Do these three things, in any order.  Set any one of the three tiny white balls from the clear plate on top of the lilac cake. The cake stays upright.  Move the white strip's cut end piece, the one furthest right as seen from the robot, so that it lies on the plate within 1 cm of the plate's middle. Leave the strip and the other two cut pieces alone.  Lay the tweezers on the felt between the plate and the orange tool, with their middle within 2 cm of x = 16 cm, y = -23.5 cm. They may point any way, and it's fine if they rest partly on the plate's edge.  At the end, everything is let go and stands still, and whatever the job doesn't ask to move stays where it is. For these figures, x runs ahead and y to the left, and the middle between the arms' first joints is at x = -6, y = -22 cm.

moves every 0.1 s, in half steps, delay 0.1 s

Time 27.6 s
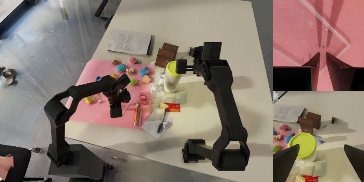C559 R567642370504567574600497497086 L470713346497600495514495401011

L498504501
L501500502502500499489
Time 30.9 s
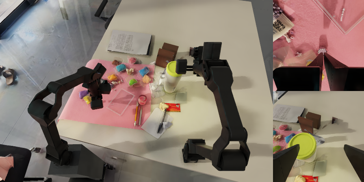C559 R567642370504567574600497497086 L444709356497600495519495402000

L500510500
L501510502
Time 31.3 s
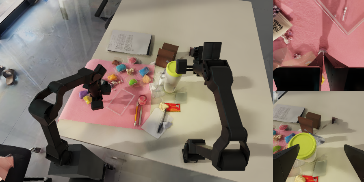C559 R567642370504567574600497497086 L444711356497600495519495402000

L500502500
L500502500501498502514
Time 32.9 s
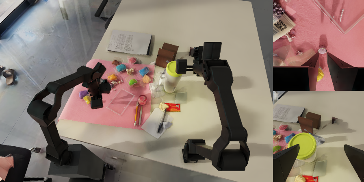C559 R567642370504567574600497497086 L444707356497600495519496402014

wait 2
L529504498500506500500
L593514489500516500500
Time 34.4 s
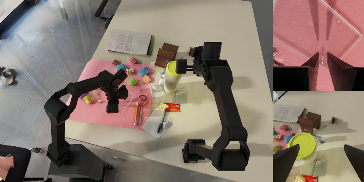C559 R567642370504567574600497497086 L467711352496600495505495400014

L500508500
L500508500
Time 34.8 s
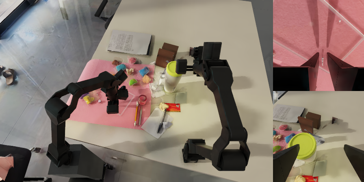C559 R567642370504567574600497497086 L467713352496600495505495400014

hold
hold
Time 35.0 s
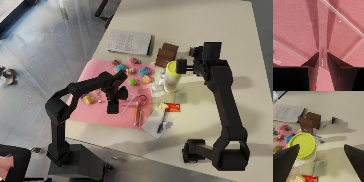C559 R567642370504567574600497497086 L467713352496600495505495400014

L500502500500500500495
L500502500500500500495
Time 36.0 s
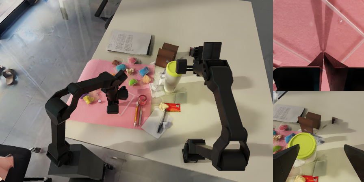C559 R567642370504567574600497497086 L467713352496600495505496400000

L500486500
L500482500
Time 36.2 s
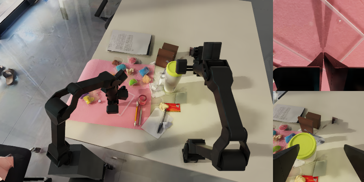C559 R567642370504567574600497497086 L467712352496600495505495400000

L500488500
L501496502
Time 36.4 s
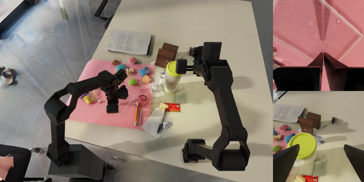C559 R567642370504567574600497497086 L467711352496600495505495400000

hold
hold
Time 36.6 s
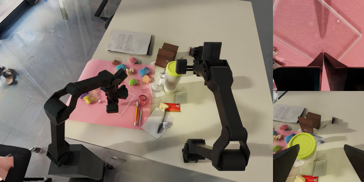C559 R567642370504567574600497497086 L467710352496600495505495400000

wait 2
L512498505
L521500508
L526500511
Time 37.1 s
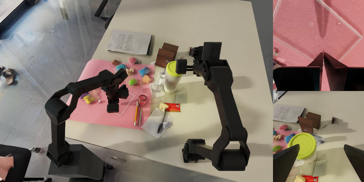C559 R567642370504567574600497497086 L468710353496600495505495400000

L527502513
L527502513
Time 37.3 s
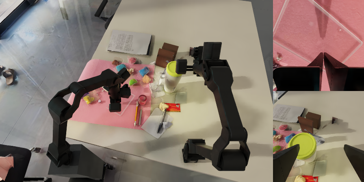C559 R567642370504567574600497497086 L471710354496600495505495400000

L524502511
L514500506
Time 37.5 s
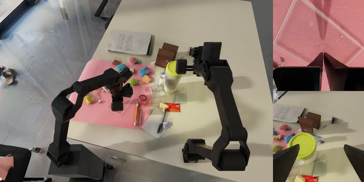C559 R567642370504567574600497497086 L473711355496600495505495400000

L514500506
L517502507
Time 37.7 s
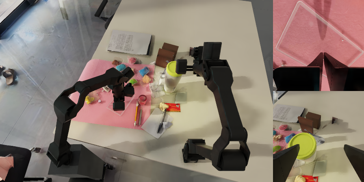C559 R567642370504567574600497497086 L475711356496600495505495400000

L517502507
L509506503
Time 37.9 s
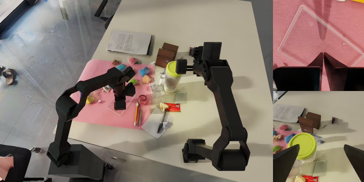C559 R567642370504567574600497497086 L477711357496600495505495400000

L501510502
L498512501
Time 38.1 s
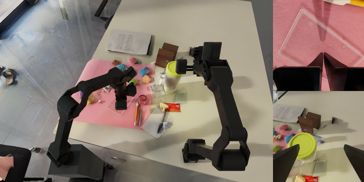C559 R567642370504567574600497497086 L478711357496600495505495400000

L500508500
L500504500500500500514
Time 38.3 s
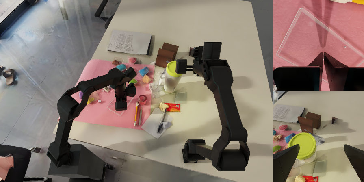C559 R567642370504567574600497497086 L477712357496600495505495400000

L500502500500500500509
L500500500500500500505
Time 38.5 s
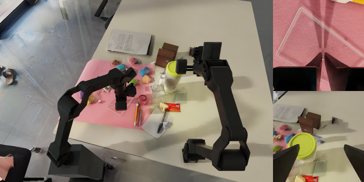C559 R567642370504567574600497497086 L477713357496600495505495400010

L500500500500500500495
L500500500500500500506
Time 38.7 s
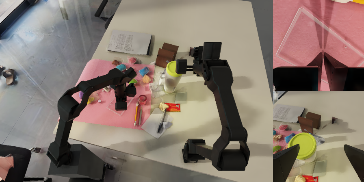C559 R567642370504567574600497497086 L477713357496600495505495400007

hold
hold
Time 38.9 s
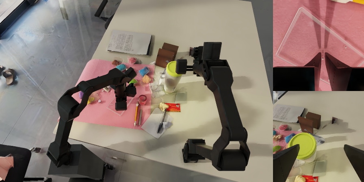C559 R567642370504567574600497497086 L477713357496600495505495400006

hold
hold
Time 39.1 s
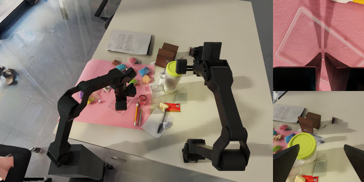C559 R567642370504567574600497497086 L477713357496600495505495400006

hold
L500494500
L500488500
L499480498500500500510
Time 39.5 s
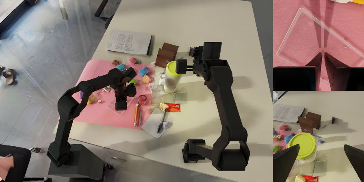C559 R567642370504567574600497497086 L477712357496600495505495400006

L500474494500500500510
L500474487
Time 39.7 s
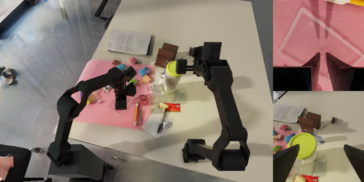C559 R567642370504567574600497497086 L477710356496600495505495400014

L502478480
L500488487
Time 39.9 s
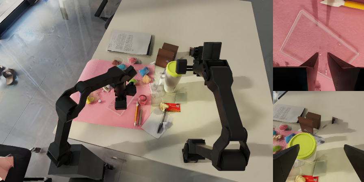C559 R567642370504567574600497497086 L478707355496600495505495400016

L501496496
hold
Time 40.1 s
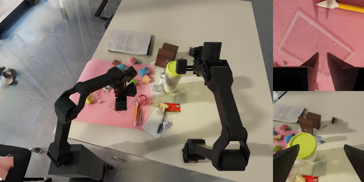C559 R567642370504567574600497497086 L478706354496600495505495400015

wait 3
L499500498500504500500
L506498498500510500500
L511500495500520500500
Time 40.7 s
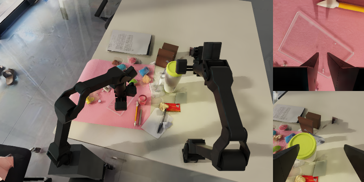C559 R567642370504567574600497497086 L478706354496600495504495400015

L519500492500530500500
L522500489500540500500
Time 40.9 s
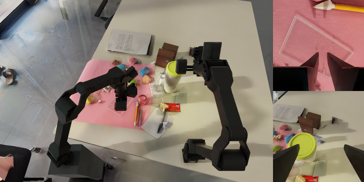C559 R567642370504567574600497497086 L479706353496600496496495400015

L526498488500546500500
L531498484500554500500
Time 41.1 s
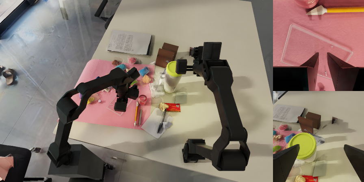C559 R567642370504567574600497497086 L481706353495600496481495402015

L534500481500560500500
L535500479502564501500
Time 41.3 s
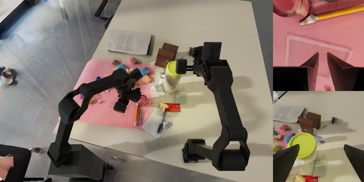C559 R567642370504567574600497497086 L484706351495600497463495407015

L537498476501566502500
L537498476501568502500
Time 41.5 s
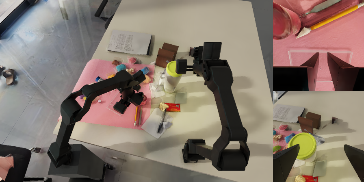C559 R567642370504567574600497497086 L488706349494600498443495418015

L538498474500570500500
L536500472500570500500
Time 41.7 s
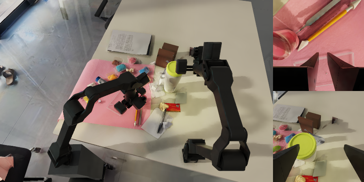C559 R567642370504567574600497497086 L492706347494600500425495434015

L538500474502568499500
L534500473501566502500
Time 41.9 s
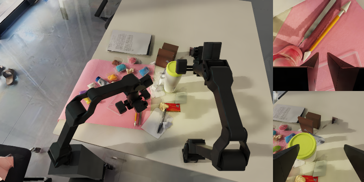C559 R567642370504567574600497497086 L496706345494600501412495454015

L532500474500562500500
L528498475500558500500
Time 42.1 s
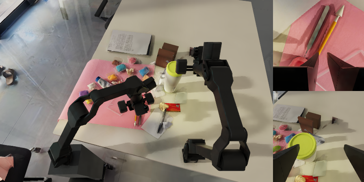C559 R567642370504567574600497497086 L500706342495600502403495475015

L525498480502550499500
L521500481502544499500
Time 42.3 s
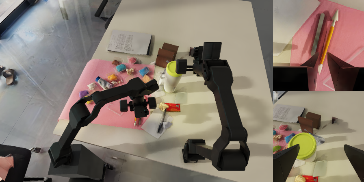C559 R567642370504567574600497497086 L503706340495600503400495494015

L518500484500536500500
L513500488500526500500
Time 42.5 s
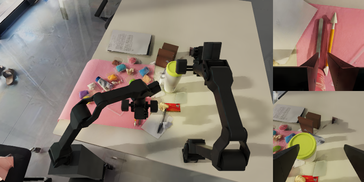C559 R567642370504567574600497497086 L505707338496600504400496508015

L508498493500516500500
L503500495500506500500
